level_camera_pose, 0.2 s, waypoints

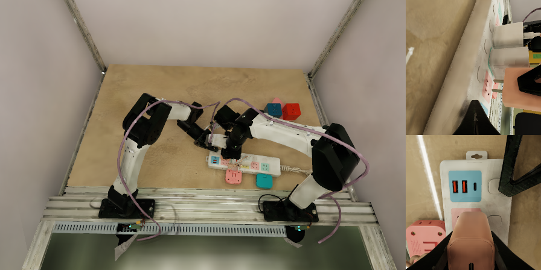R 110 758 357, -17 99 0, 15 3 99, 27. L 73 799 400, 76 37 -53, 19 -91 -37, 0. Camera 838, 2 86 51, 100 -2 0
R527690339483599500515503599027 L518700350576537447519409463000

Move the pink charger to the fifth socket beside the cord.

R526687340481598502514501599000 L517703350573545448526412460000
